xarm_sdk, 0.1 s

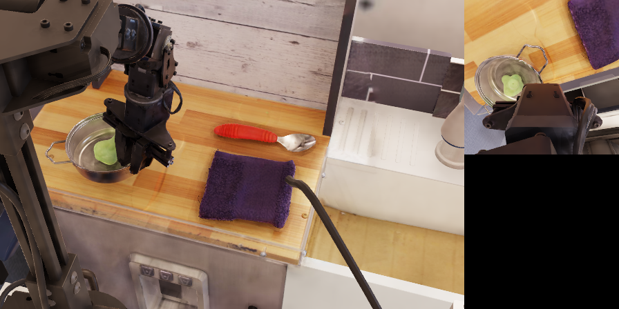R 230 49 71, -10 16 -98, -39 -92 -10, 8. Camera -175 -185 587, 64 19 -75, 28 -96 0
arm.set_servo_cartesian([229.8, 48.7, 71.1, -173.9, 8.9, -22.0])
arm.set_gripper_position(140)

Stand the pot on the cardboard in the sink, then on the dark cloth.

arm.set_servo_cartesian([232.6, 48.0, 75.7, -173.8, 8.1, -22.0])
arm.set_gripper_position(0)
